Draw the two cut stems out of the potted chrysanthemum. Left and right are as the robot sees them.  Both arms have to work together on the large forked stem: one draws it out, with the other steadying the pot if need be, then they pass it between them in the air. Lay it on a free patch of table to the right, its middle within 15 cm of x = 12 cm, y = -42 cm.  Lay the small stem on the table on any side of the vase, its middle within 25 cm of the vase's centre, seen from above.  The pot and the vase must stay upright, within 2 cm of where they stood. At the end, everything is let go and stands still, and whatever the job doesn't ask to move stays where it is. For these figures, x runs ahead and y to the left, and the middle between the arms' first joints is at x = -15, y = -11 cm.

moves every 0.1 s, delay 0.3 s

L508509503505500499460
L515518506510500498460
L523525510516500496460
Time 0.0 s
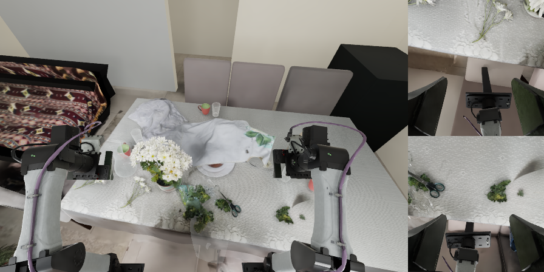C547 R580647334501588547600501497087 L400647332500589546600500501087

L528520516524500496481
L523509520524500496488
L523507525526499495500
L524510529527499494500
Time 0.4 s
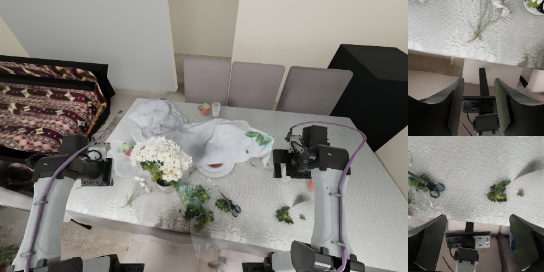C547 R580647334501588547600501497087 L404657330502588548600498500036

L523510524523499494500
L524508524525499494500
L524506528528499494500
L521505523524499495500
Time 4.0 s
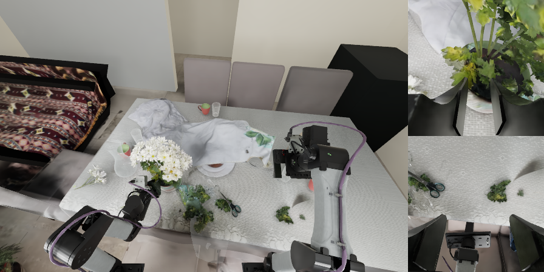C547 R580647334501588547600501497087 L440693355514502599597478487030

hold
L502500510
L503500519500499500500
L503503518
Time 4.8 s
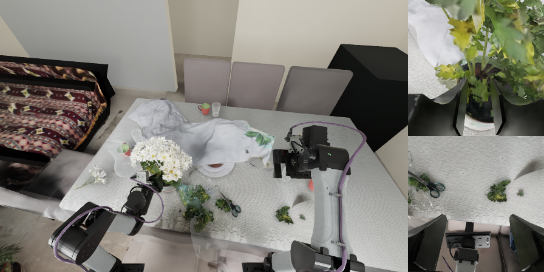C547 R580647334501588547600501497087 L443690361514498599596476486030

L497515511495500502500
L497518509494500503500
L497518508494500503500
L499517508494500502500
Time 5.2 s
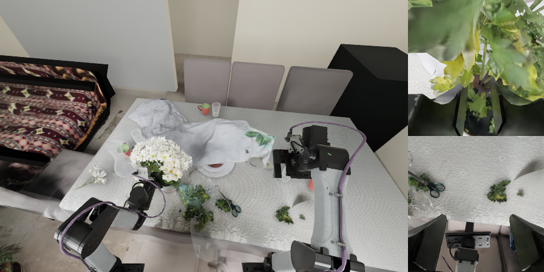C547 R580647334501588547600501497087 L443688365513496599596476486030

L498516508495500502500
L498515508495500502500
L497513506496500502500
L497512503496501502500
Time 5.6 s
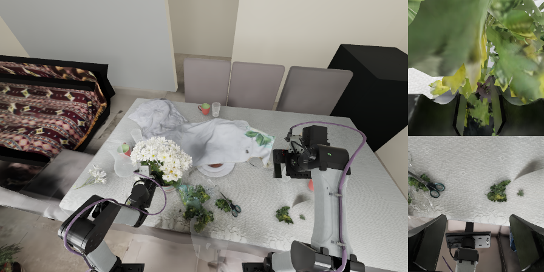C547 R580647334501588547600501497087 L443689368512497599596476487030

L497512502496501502500
L497512502496501502500
L498512501496501502500
L500513500496501502500
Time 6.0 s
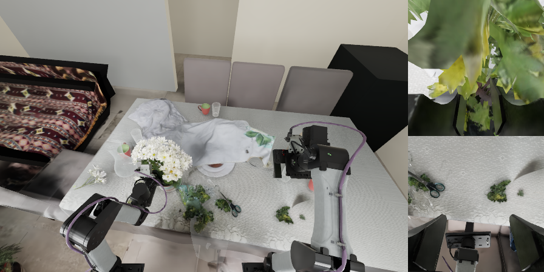C547 R580647334501588547600501497087 L443690369512498599596476488030

L501511499496502502500
L501507499497501501500
L500503499
hold
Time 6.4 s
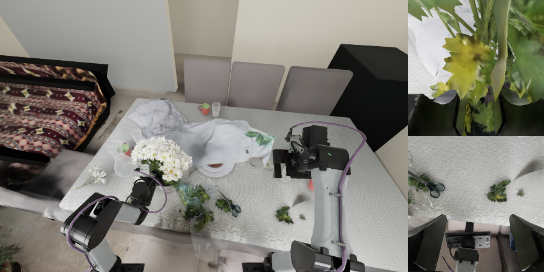C547 R580647334501588547600501497087 L443691369512500599597477489030

hold
hold
L500498500
hold
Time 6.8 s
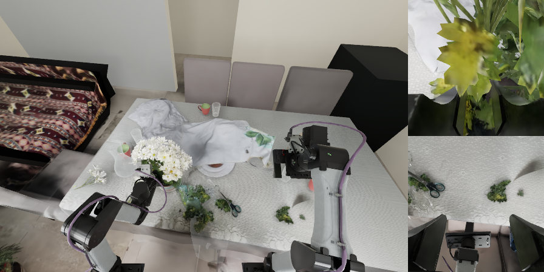C547 R580647334501588547600501497087 L443693369513502599597477488030

L500498500
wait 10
L500498500501500500471
L500498500501500500471
L500499500501500500487
hold
hold
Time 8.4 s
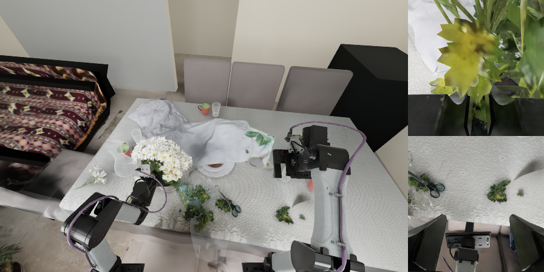C547 R580647334501588547600501497087 L443693369513502599597477487001

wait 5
L499495500
L498492501502499499500
L498487501503499498500
L497483502503499498500
L496478502504499497500
L496472502505499496500
L495466503507498495500
L494460504509498494500
L494453506511498493500
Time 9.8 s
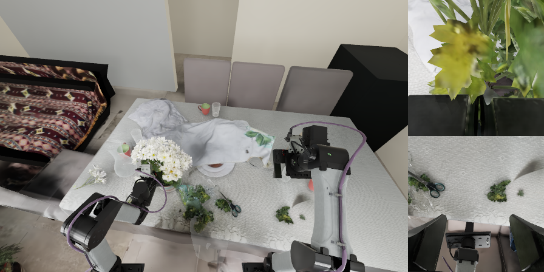C547 R580647334501588547600501497087 L443693369513503599597477488000

L494447507512498492500
L494449507513498492500
L494457507511498494500
L497476504506499496500
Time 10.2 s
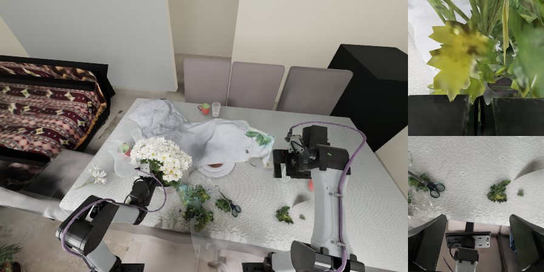C547 R580647334501588547600501497087 L443691369513504599596476488000

L499488502502499497500
L499489502502499497500
L499489502502499497500
L499489502
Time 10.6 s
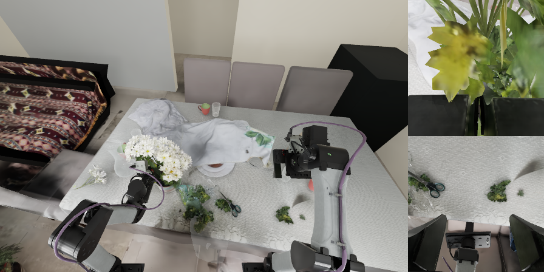C547 R580647334501588547600501497087 L442682370512495599596473487000

L499492501
L499497501
L499502500
L499504500
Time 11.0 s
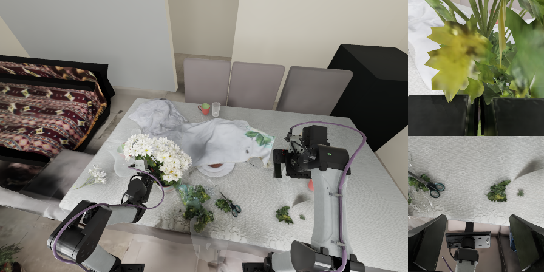C547 R580647334501588547600501497087 L442679371511491599595471487000

L499504500
L499503500
L500502500
hold
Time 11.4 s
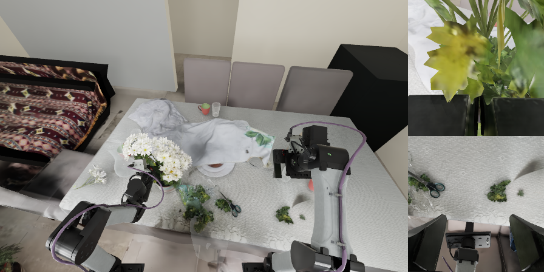C547 R580647334501588547600501497087 L441678371511492599595470487000

hold
hold
hold
R487496497502496503460 L496494496
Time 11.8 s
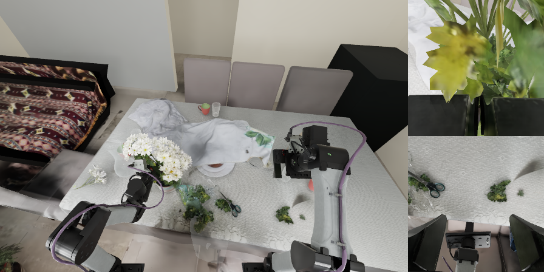C547 R580647334501588547600501497087 L441679371511493599595471488000

R474491495505492505460 L492488492
R462486492507489508460 L488483489
R453482489509486510474 L487485486
R457481489510488510481 L490497486496502502500
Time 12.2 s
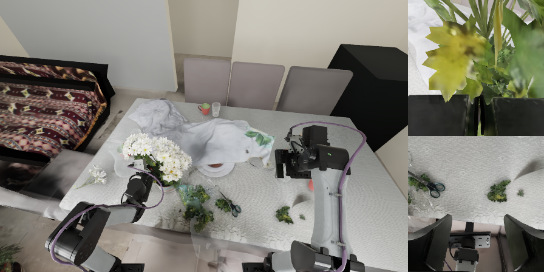C547 R579647334499588547600501498048 L440677370510492599595471488000

R456481489510489511494 L494501483493506503500
R455482490510488511500 L497502481491509503500
R458483492509489511500 L500502481491510503500
R459482492509489511500 L504497479489513503500
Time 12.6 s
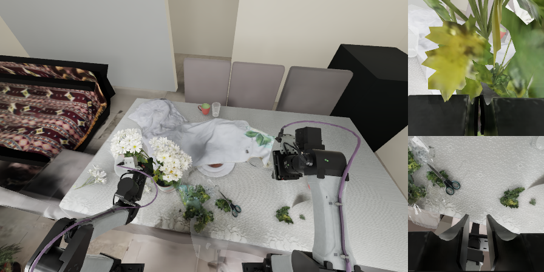C547 R568643332488585552599507511023 L435666368506486599595470490000

R459481493509489511500 L508495480487517504500
R458482493509489511500 L509488480487518504500
R457481492510489512500 L513480480488520503500
R457480492510489512500 L517482478487522503500
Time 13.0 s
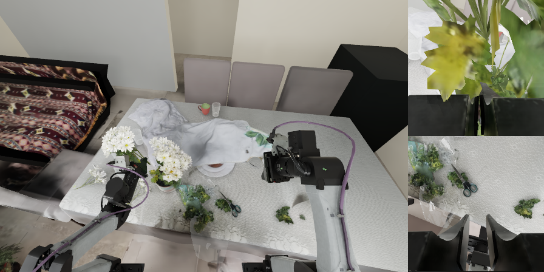C547 R556639329475580555596513524023 L431659362511489599595471486000

R458478492510489512500 L518487477485523503500
R457477493511489513500 L525492474485523502500
R456477492511488513500 L532494471485524502500
R458478492510489512500 L534498471486523501500
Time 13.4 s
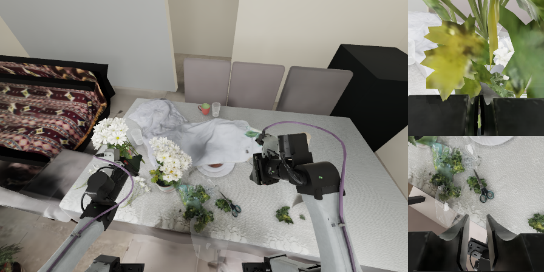C547 R542635327461572557590519538023 L430643356526494596592473473000

R459476493510489512500 L537499471487522500500
R460476494510490513500 L541501470488522499500
R459476493510489513500 L545500469488522498500
R471479495509492511500 L535502476490517498500
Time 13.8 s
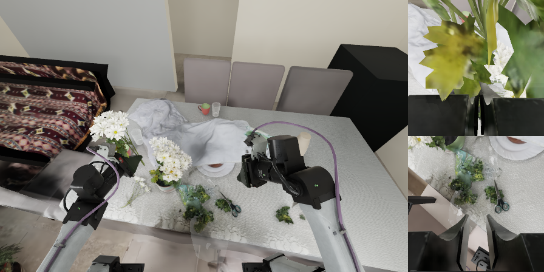C547 R531632325449566556584523549023 L436637350541501591588471461000

R469477495509492511500 L535501478491516498500
R466476494510491512500 L539502479491516498500
R463475492510490512500 L542501479492517498500
R463477495510491512500 L545503483492516497500
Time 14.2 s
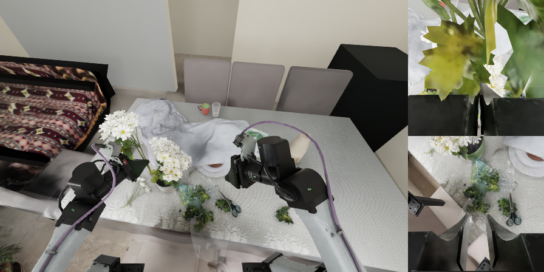C547 R519629323439558554576525559023 L446634342555508583580466450000

R463476499510492511500 L547509489491515497500
R467479501509493510500 L543513494490513498500
R466483507507495509500 L543514498491511498500
R465488513506497508500 L542512499492510498500
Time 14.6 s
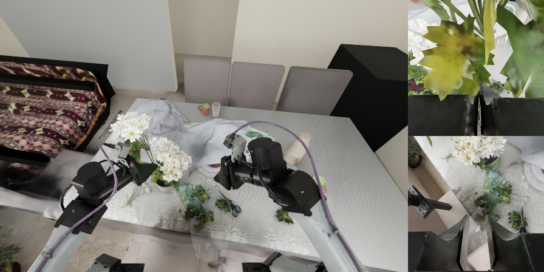C547 R508626321429550550567527569023 L459632335568509572570462439000

R471491512504498506500 L533508501495507498500
R473492515504500505500 L527505503497505498500
R475492516504501505500 L523501504498504498500
R478490515504501505500 L522498504500504498500
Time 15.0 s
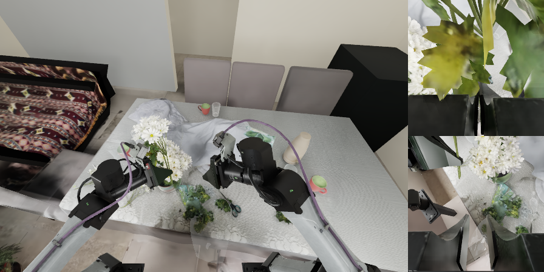C547 R500624322424545547562527574023 L470636332576515563562456435000

R479488514504502505500 L518497505500503498500
R482485513505502505500 L514498505501502498500
R483482512506502506500 L512498505501502498500
R485480511506502506500 L512498505501502498500
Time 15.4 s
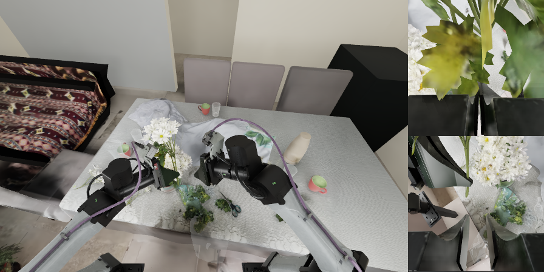C547 R493627325423546545561528574023 L476638332579517559560453435000

R487479510506502506500 L511498505
R487479509506501506500 L510498505
R487480509505501506500 L509498505
R488481508505501506500 L509497505
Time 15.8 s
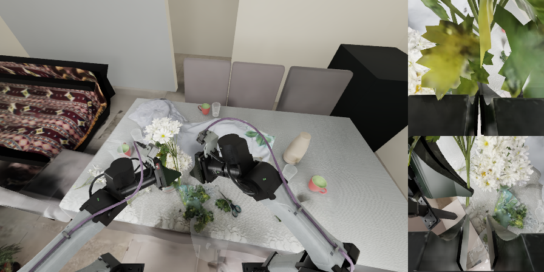C547 R489629328424546546561527574023 L477638332579517559559452435000

R489481507505502505500 L509498505
R490482506505502505500 L507499504
R492481505505501505500 L504498502
R493481505505501505500 L502498501
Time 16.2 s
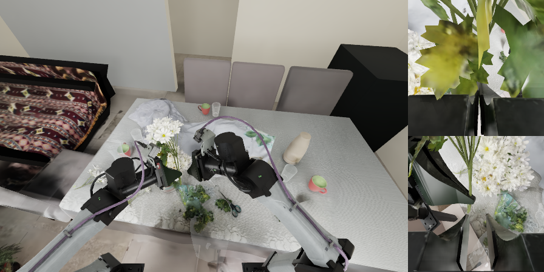C547 R487629329424546546561527574023 L478637332579517559558452434000

R494481505505501506500
R494481505505501506500
R495481504505501505500
R495482504504501505500
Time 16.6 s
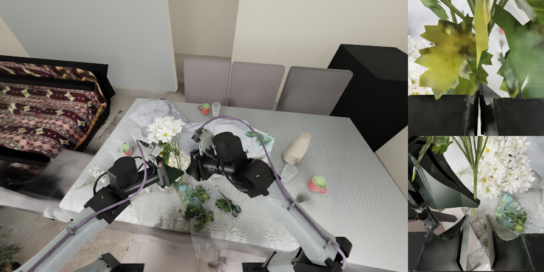C547 R486629330424546546561527574023 L479637333580515558557452433000

R496484503504501504500
R497489502503501503500
R498496501
hold
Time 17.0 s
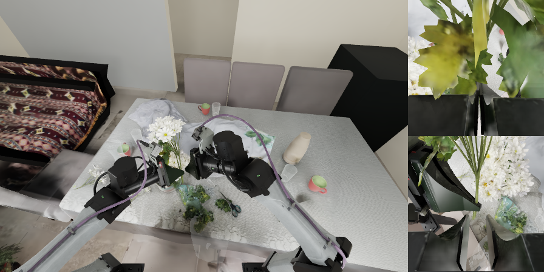C547 R486626330423542547561527575023 L479637333580515558557452433000

hold
hold
hold
R492505505498501501500
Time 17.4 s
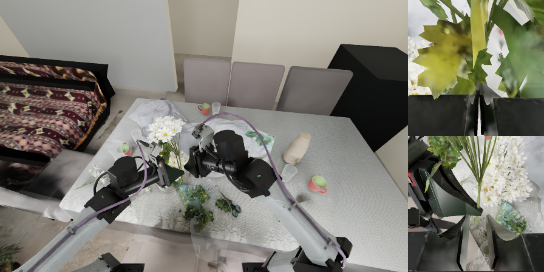C547 R485624331422540549561526575023 L479637333580515558557452433000

R485508510497502503500
R485508510497502502500
R485509511497502502500
R486507510498502502500
R486505510499501503500
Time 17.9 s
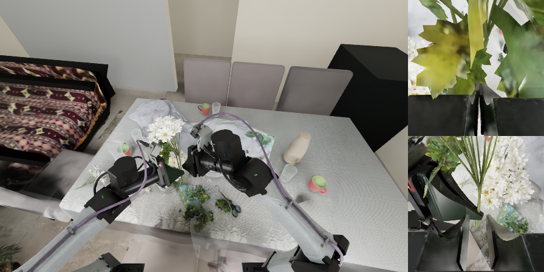C547 R483625333422540549561528574023 L479637333580515558557452433000

R488504508
R490503507
R491503506
R491504506
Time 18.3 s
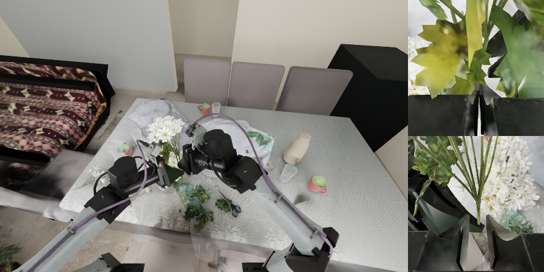C547 R478628336422539549562531572023 L479637333580515558557452433000

R491504506499501500500
R493502505
R494500504
R497500503
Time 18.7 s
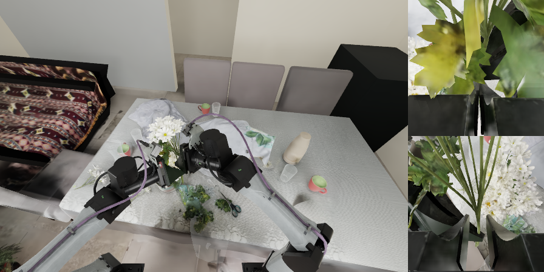C547 R476629338422539549562532572023 L479637333580515558557452433000

R498499502
hold
hold
R499500501500500501478
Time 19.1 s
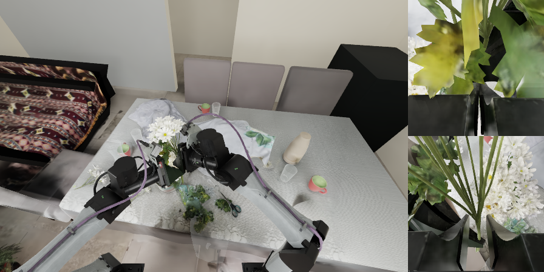C547 R474630339422539549562532572023 L479637333580515558557452433000

R499500501500500501478
R499500500500500500491
hold
R498500499
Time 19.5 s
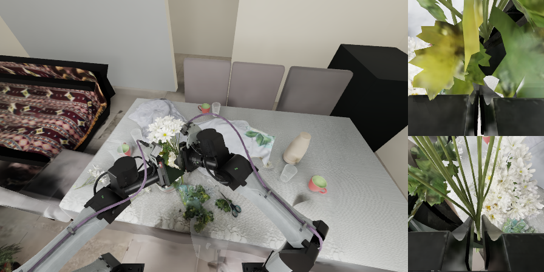C547 R474630339423539550563532571008 L479637333580515558557452433000

hold
hold
hold
hold
hold
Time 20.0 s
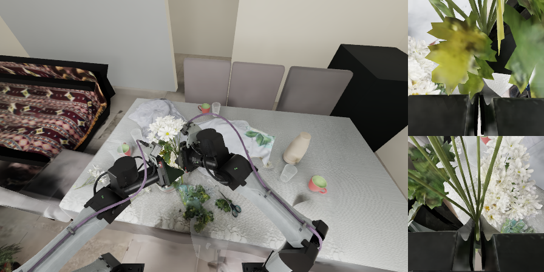C547 R474630339423539551563532571004 L479637333580515559558452434000

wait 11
L500500499500501500523
L500500499500501500523
L500500499500501500518
R502503502
R503503503
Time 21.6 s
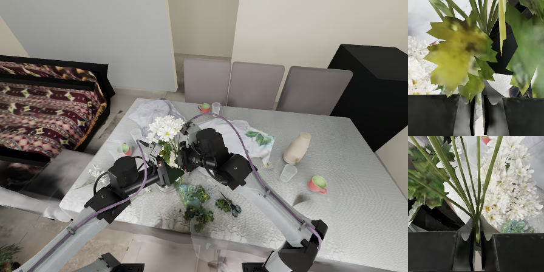C547 R474629339423539550562532571004 L479637333580515559558452434014

R503503502
R503503502 L492501495
R503503502 L486501488
R503503502 L474501483501498501500
